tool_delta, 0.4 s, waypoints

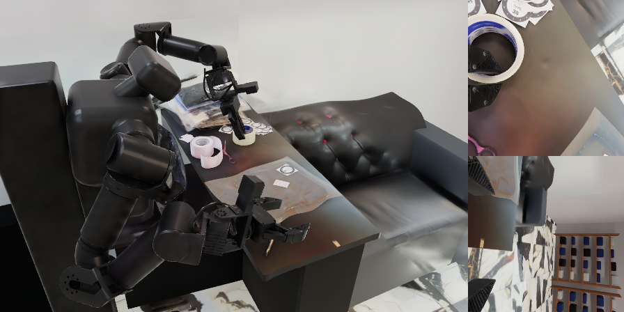R 167 680 775, 81 26 52, 54 -1 -84, 103. L 35 801 1383, 34 94 -7, -22 0 -98, 13. Camera 844, 0 54 84, 100 0 0

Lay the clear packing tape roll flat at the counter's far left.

L505500486500499500487
